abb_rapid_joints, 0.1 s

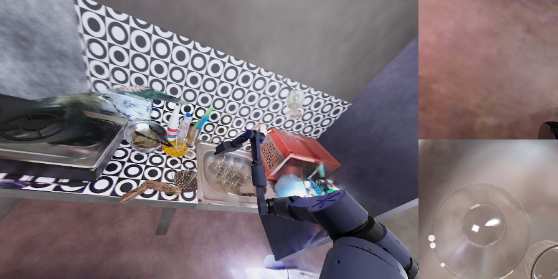R joints -51 54 122 -94 35 97 -15, 630 -694 88, 41 -6 -91, -15 -99 0, 62. L joints 74 89 -78 -82 10 46 -18, 389 426 -244, 42 1 -91, 1 -100 0, 82. Base. Head -41 44. Camera 243 -38 686, 51 -64 -58, -58 -75 32
T_ROB_R: MoveAbsJ [-51.4,53.7,121.7,-93.7,35.2,97.1,-15.2], vmax, fine, tool0;
T_ROB_R: g_MoveTo 61.9;
T_ROB_L: MoveAbsJ [73.6,89.2,-77.6,-82.3,9.9,46.3,-17.6], vmax, fine, tool0;
T_ROB_L: g_MoveTo 82.0;
Set_base [0.0,0.0,0.0];
Set_head [-41.2,43.5];

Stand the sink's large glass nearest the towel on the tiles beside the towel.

T_ROB_R: MoveAbsJ [-54.0,55.3,122.5,-96.2,34.1,96.6,-12.8], vmax, fine, tool0;
T_ROB_R: g_MoveTo 81.9;
